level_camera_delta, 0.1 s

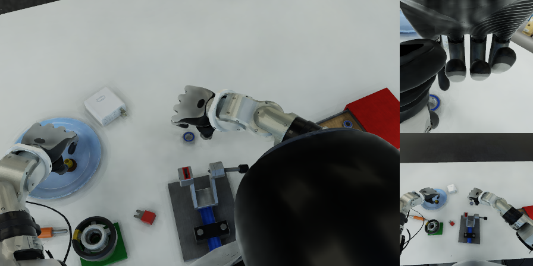R -9 681 406, 5 100 5, 85 -2 -52, 30, tips -6 -69 136, -7 -113 134, 5 -76 88, 19 -80 85, 30 -85 75. L -245 677 338, 1 100 -1, 16 0 99, 24, tips -2 78 134, -4 115 134, 7 79 84, 22 81 85, 36 82 77. Camera 714, 0 86 50, 100 0 0

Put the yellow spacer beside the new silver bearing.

R547485499501520501505l500500500 L499512500499500501498t500500500i500500500r500500500
